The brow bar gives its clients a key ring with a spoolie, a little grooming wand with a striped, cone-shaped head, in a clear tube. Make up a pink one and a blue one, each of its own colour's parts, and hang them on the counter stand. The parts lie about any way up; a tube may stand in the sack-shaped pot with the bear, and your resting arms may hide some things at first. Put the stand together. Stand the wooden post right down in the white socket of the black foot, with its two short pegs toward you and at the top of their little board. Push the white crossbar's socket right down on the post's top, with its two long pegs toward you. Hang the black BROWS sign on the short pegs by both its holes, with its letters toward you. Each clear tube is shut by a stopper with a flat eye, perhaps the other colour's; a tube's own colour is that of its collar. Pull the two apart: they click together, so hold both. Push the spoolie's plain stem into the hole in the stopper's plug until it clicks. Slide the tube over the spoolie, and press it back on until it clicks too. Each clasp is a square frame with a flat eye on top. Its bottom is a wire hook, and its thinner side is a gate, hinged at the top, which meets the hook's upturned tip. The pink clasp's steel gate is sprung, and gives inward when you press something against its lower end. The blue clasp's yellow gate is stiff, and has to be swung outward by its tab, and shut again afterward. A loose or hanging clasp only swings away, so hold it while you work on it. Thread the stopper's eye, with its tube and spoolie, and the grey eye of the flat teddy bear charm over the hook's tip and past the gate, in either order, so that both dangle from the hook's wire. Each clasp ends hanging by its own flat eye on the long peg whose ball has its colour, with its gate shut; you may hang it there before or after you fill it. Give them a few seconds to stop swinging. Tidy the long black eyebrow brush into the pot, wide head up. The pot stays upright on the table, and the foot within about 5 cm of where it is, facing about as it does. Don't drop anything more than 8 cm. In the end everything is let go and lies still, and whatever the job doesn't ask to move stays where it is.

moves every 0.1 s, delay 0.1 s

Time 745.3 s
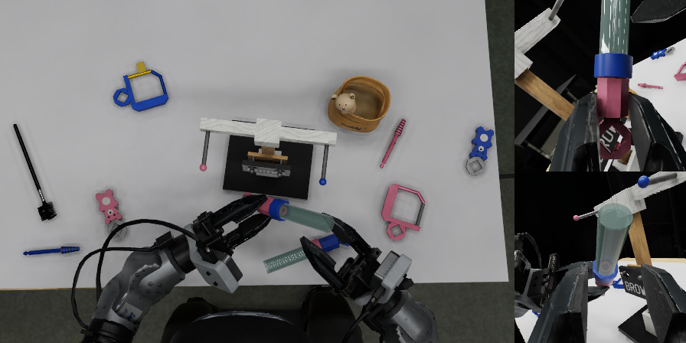C579 R515716273431474568562527573037e566703213 L502724281586491550542569441022e445718219

R497503496 L503496497
R497502496 L503495497
R498502497 L503495497
R498501498 L502496498
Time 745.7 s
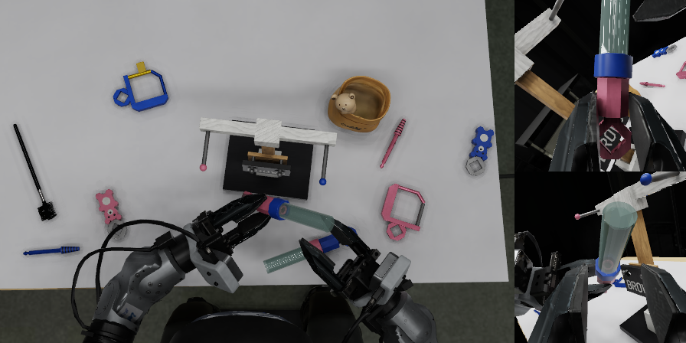C579 R514716272430474567561527574037e566703213 L502723281586491550541570441022e446718218

L502497498
L501499499
hold
hold
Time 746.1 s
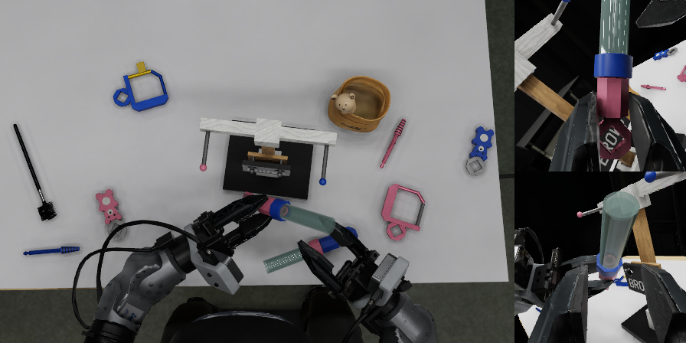C579 R514717272430475567561527574037e566704213 L503723281586490549542570442022e446718218

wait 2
R496498505501499501500
R492497508502498502500
R490496510502498503500
R492497508501499502500
R495497506
